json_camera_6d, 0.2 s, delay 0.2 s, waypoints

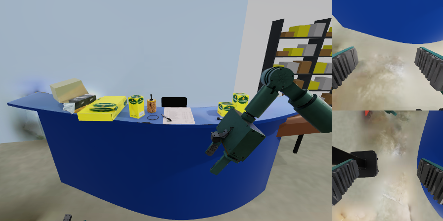R 147 158 501, -48 81 35, 7 -36 93, 80. L -448 556 778, 2 35 94, 100 2 -3, 80. Base. Camera 451, -1 -93 -38
{"right": {"position": [0.147, 0.158, 0.501], "rotation": [-0.877, -0.467, -0.115, 0.070, -0.361, 0.930], "gripper": 0.080}, "left": {"position": [-0.448, 0.556, 0.778], "rotation": [0.030, -0.935, 0.352, 0.999, 0.019, -0.033], "gripper": 0.080}, "base": [0.000, 0.000, 0.000]}

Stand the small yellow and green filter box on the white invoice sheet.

{"right": {"position": [0.223, 0.127, 0.450], "rotation": [-0.958, -0.270, -0.093, 0.018, -0.379, 0.925], "gripper": 0.080}, "left": {"position": [-0.449, 0.556, 0.778], "rotation": [0.030, -0.935, 0.353, 0.999, 0.020, -0.033], "gripper": 0.080}, "base": [0.000, 0.000, 0.000]}
